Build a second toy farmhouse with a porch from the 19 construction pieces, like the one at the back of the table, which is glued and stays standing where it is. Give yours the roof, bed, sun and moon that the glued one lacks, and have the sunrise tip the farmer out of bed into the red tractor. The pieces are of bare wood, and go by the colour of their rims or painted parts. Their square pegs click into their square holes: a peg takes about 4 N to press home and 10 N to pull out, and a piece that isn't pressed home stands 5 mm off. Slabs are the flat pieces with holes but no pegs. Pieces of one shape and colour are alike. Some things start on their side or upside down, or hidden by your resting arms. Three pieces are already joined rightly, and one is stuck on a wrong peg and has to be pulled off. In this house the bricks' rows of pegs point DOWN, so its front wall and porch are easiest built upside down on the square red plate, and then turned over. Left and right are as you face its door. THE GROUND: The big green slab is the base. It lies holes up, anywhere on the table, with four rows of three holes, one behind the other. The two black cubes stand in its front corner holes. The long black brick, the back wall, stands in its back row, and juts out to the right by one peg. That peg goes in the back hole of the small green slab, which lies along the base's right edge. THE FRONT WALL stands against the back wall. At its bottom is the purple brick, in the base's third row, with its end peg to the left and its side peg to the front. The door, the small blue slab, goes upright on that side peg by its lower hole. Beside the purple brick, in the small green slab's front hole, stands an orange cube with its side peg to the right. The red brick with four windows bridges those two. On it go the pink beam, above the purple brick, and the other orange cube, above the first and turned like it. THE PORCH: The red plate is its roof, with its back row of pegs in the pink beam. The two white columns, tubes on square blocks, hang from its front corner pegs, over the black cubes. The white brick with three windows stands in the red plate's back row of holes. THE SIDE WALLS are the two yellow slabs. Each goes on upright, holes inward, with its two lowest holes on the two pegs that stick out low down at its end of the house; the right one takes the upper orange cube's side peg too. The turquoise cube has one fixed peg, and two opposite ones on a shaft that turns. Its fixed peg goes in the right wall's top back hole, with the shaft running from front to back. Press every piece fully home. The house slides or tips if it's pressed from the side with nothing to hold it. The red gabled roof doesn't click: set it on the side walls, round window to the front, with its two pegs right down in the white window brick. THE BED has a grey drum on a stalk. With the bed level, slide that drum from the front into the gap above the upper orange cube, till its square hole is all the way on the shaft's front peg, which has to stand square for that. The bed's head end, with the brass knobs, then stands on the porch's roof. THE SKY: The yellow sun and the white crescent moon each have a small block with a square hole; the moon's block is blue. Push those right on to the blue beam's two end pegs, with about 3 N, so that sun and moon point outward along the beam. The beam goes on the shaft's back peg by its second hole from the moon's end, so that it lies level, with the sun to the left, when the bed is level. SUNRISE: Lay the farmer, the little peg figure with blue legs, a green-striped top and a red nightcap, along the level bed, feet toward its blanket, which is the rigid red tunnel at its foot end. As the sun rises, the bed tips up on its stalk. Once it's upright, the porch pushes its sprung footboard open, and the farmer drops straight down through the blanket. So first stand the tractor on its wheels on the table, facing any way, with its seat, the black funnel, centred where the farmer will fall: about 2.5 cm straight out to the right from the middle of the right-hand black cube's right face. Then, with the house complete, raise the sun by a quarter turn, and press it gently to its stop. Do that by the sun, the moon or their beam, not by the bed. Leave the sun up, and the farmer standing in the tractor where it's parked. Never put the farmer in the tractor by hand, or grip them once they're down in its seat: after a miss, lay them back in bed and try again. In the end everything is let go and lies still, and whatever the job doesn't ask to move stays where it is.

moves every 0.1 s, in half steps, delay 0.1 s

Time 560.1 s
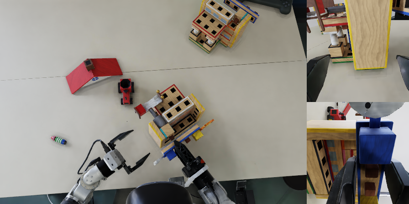C572 R517706287441501581497400499031e561703208 L493719291581498559559509420082e437703226

L526514498490502495500
L524514498490504495500
L522512496490504493500
L518508495494504496500
L517506493
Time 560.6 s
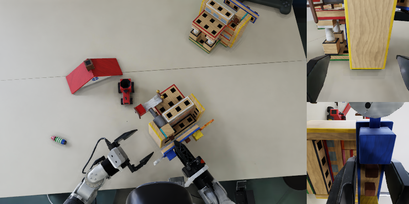C572 R517706287441501581497400499031e561703208 L496721292581499559559502419082e438704227

L515504493
L513502493
L513502493
L513502493
L510502495
L506502496
